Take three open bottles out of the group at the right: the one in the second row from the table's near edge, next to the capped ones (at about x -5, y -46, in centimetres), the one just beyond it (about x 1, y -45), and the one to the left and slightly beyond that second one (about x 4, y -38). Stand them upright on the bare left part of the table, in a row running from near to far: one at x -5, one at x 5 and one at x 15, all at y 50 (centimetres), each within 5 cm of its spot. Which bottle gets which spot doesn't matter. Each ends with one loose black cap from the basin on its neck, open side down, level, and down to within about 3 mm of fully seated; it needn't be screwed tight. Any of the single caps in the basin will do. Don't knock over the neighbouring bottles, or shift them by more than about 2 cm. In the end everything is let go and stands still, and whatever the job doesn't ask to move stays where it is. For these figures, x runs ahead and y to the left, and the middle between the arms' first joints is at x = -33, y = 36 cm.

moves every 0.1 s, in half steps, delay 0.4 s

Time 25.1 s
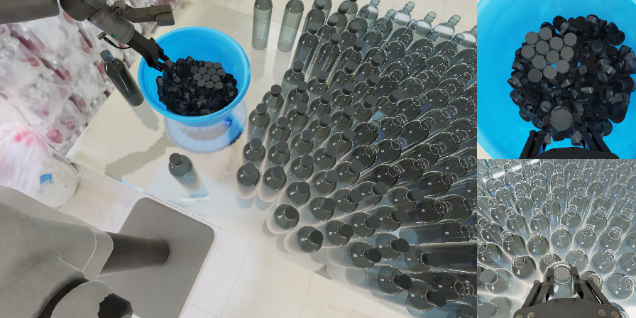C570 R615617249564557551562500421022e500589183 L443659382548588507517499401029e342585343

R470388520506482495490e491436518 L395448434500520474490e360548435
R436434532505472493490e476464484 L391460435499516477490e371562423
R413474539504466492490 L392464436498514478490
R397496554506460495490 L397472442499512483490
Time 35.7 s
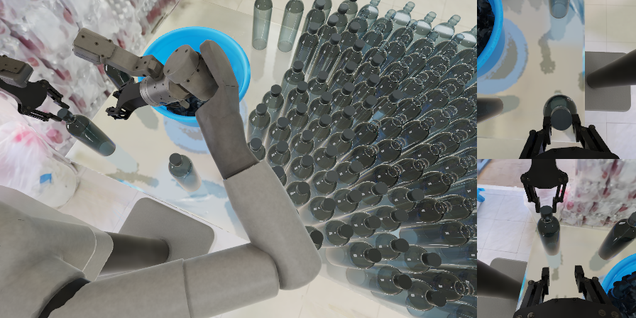C570 R427627328421559517521501598035e515610249 L391642330545588485470500405029e286596319

L494512502e496486493
L496514501e496484493
L497508503
L496506498
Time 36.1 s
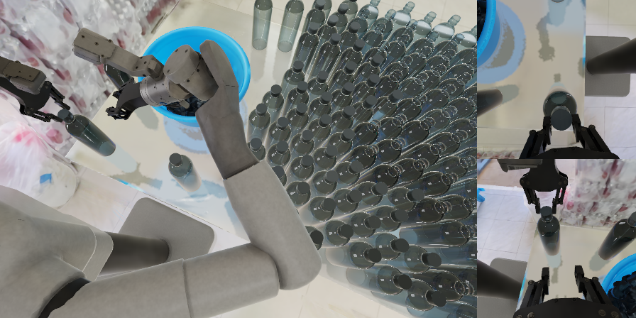C570 R427627328421559517521501598035e515610249 L390643330536592488469500405029e291591323

L497506497
L497506497
L497506497
L497506497
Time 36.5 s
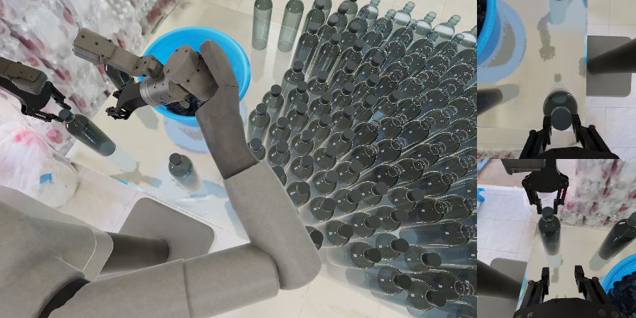C570 R427627328421559517521501598035e515610249 L390644331537592488469500405029e290590322

L497506497
L499506498
R527500495502508499500 L499506498500500503514
R555500491500516497500 L497506497500500503508
R592502486499528496500 L497478500498500501505
R614502481498534494500 L498450501
R631502479496538493500 L532436517501498492500
R635502478496540493500 L566438529498500486500e535454517
